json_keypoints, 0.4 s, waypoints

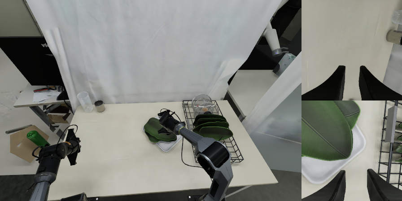R 360 -176 176, 30 -33 -90, 14 -92 38, 28. L 243 346 237, 57 11 -82, 80 14 58, 19. Camera -98 -7 913, 70 -3 -72, -2 -100 3
{"right": {"points": [324.2, -136.9, 283.7, 356.3, -153.9, 166.8, 363.0, -198.1, 185.0]}, "left": {"points": [174.4, 332.6, 335.0, 258.2, 348.5, 248.4, 227.1, 343.0, 225.9]}}

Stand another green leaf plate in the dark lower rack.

{"right": {"points": [299.0, -21.2, 210.7, 350.6, -55.8, 105.3, 377.7, -79.0, 137.0]}, "left": {"points": [174.4, 332.6, 335.0, 258.3, 348.5, 248.5, 227.1, 342.9, 226.0]}}
